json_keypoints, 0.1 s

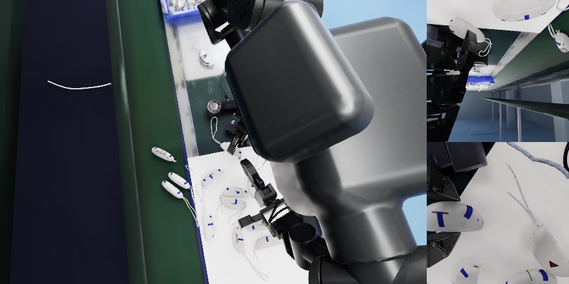R 47 -180 25, 31 26 -91, 70 58 41, 44. L 35 -88 131, 27 -95 -18, 1 -19 98, 6. Camera 194 122 1040, -7 -32 -94, -98 20 0
{"right": {"points": [9.9, -211.7, 135.0, 24.8, -198.5, 12.5, 69.7, -161.6, 38.4]}, "left": {"points": [2.9, 25.8, 153.3, 35.2, -90.2, 143.9, 35.0, -85.3, 118.7]}}

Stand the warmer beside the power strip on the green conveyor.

{"right": {"points": [10.6, -210.2, 134.9, 40.8, -183.9, 21.3, 54.8, -172.3, 29.5]}, "left": {"points": [2.9, 25.5, 153.5, 35.2, -89.9, 141.3, 35.0, -86.1, 121.7]}}
